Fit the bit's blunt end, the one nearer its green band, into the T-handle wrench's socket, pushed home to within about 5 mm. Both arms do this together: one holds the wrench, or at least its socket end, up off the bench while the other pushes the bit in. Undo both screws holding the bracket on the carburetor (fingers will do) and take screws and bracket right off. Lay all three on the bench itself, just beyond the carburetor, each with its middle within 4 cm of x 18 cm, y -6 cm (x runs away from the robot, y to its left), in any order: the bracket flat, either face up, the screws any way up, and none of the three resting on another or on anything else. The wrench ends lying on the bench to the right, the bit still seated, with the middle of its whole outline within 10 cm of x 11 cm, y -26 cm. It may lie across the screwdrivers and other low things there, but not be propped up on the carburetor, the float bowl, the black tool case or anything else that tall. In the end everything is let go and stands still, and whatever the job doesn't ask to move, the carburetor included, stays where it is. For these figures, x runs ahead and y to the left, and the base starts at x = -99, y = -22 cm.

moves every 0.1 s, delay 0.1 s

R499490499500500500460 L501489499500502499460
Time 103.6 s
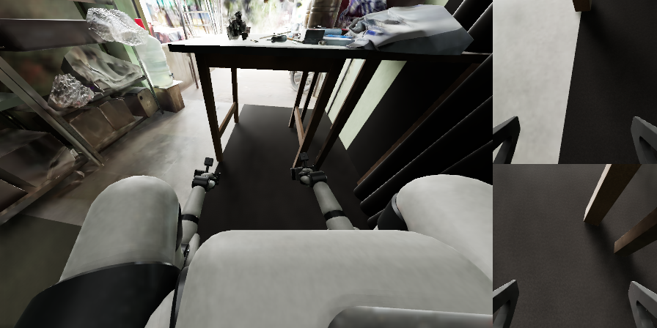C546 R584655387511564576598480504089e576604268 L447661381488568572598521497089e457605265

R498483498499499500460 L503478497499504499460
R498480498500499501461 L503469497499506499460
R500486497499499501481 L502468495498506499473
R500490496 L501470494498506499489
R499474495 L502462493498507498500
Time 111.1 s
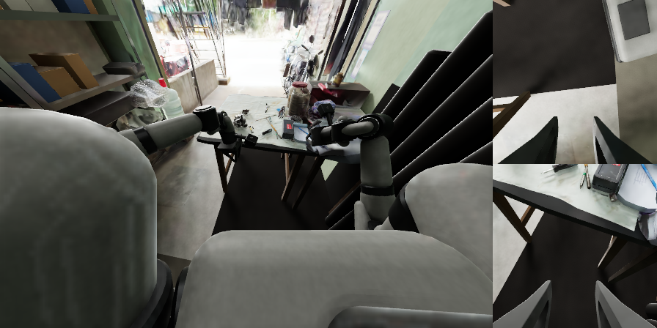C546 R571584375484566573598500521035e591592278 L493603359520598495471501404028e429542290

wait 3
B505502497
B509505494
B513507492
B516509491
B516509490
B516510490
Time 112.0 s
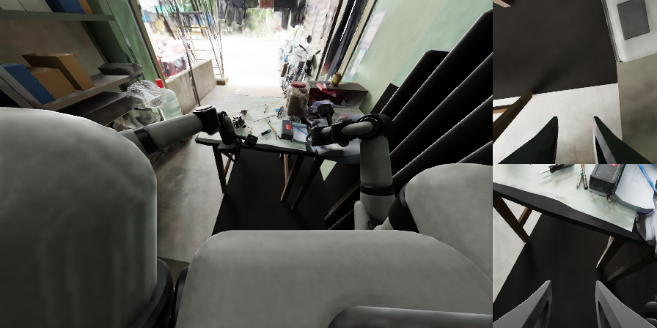C546 R568590378485566573598500520035e585597281 L489608363520598494470501405028e425548294

B516510490
B516510490
B517510491
B517510491
B517510491
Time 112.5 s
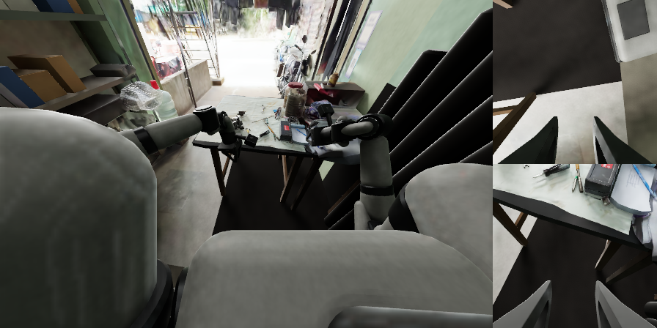C545 R565586371485566573598500520035e583593275 L487604357520598494470501405028e422543288

B517510491
B516509490
B516509490
B516509490
B516510491
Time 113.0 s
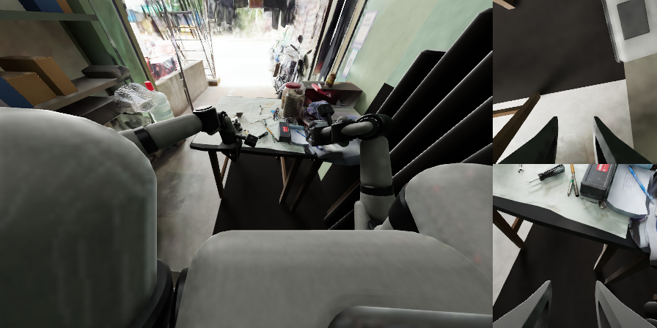C545 R569586374485566573598500520035e587593277 L491604359520598494470501405028e426544290

B516510491
B516510491
B517510490
B517510490
B517510490
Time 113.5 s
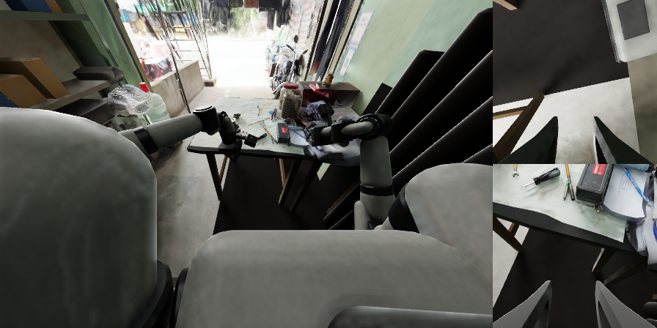C545 R568587372486566574598500518035e584594274 L490605358520598494468501405028e424544290

B516510490
B516510491
B516509491
B516509491
B516509491
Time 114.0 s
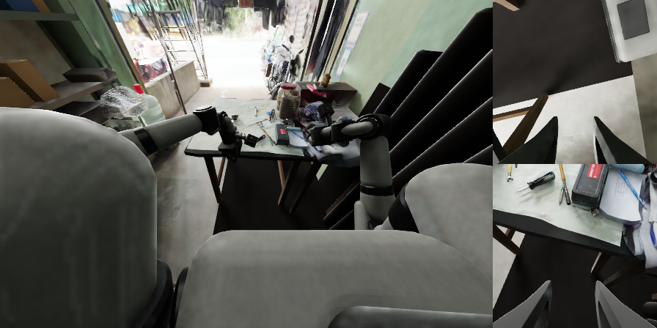C546 R566585372485566573598500520035e584592276 L487603357520598494471501404028e423542287

B516510490
B516510490
B517510490
B517510491
B517510491
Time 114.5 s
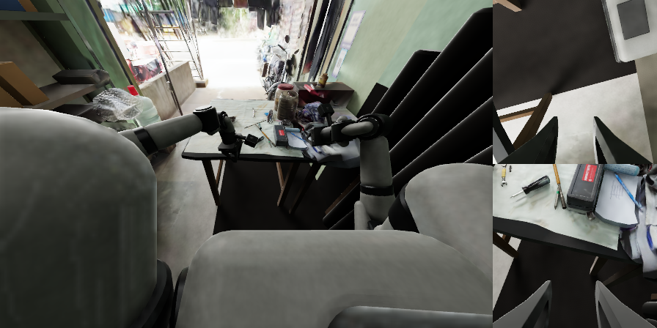C545 R571585373485566573598500520035e589592276 L492603358520598494470501405028e428543289

B516510491
B516510491
B516510490
B516510490
B516510490
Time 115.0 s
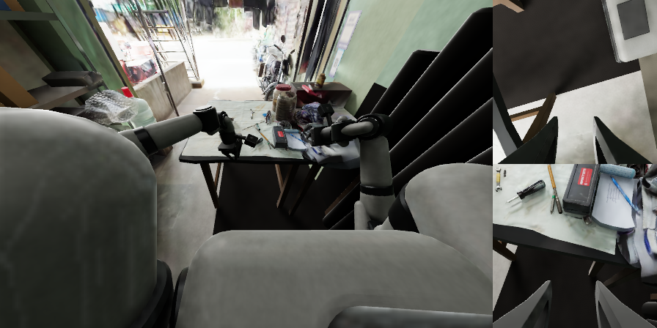C546 R569588371486566574598500519035e586595274 L490606357520598494469501405028e425546288

B516510491
B516510491
B516509491
B517509491
B517509490
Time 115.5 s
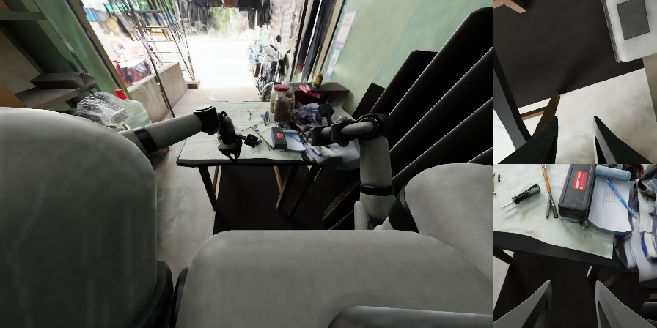C546 R568590378486566573598500519035e586597281 L490608363520598494469501405028e425547295

B517510490
B516510490
B516510491
B516510491
B516510491
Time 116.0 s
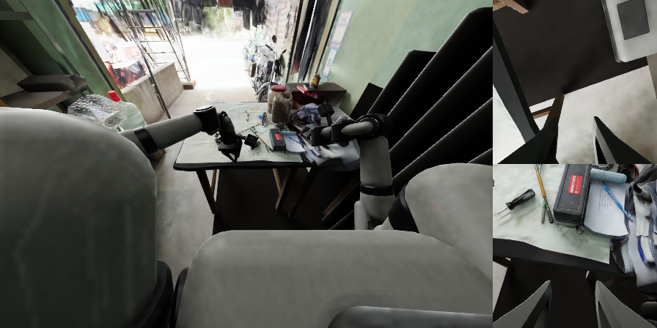C546 R569586373486566574598500519035e586593275 L490604359520598494469501405028e425543290

B516510490
B516510490
B516510490
B516510490
B516510491
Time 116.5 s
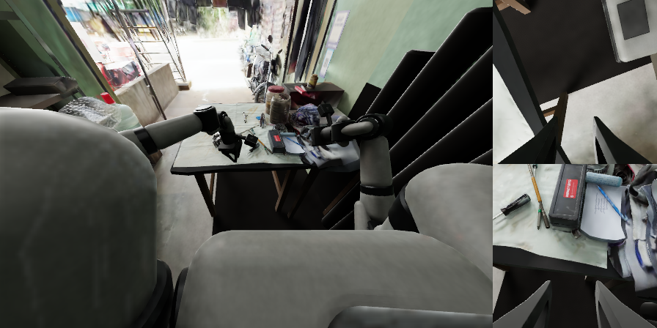C546 R569591371486566574598500519035e586598274 L491609357520598494469501405028e425549288

B516510491
B516510491
B516510490
B517510490
B517510491
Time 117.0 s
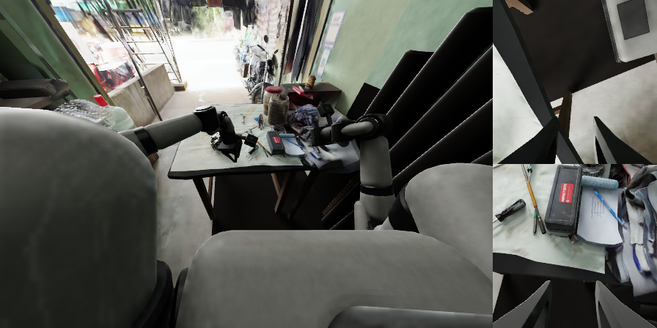C546 R568588373485566573598500519035e586595276 L490606358520598494470501405028e425545289

B516510491
B516510491
B516509490
B516509490
B516509490
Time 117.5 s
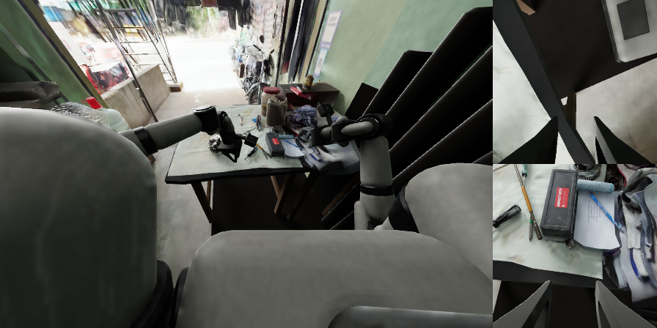C546 R568587369484566573598500522035e587594273 L490605353520598495472501404028e426544283

B516510490
B516510491
B516510491
B516510491
B516510491
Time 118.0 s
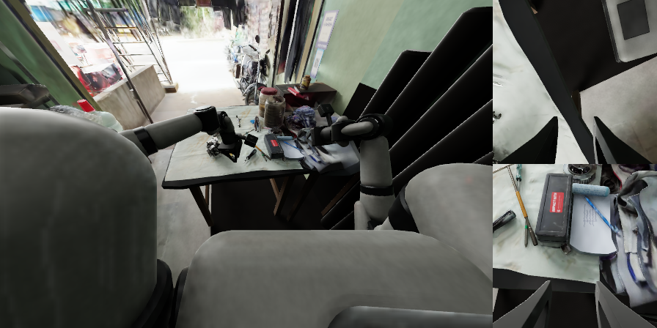C546 R563588375486566574598500519035e580595278 L484606361520598494469501405028e419545292

B516510490
B516510490
B516510491
B516510491
B516510491
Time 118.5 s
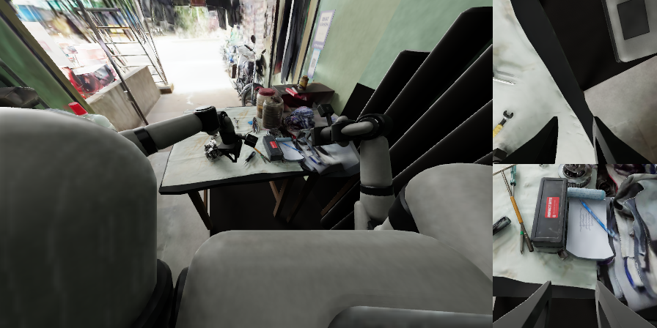C546 R568586373485566573598500520035e586592276 L490604358520598494470501405028e425543289

B516510490
B516510490
B516510490
B516510491
B516510491
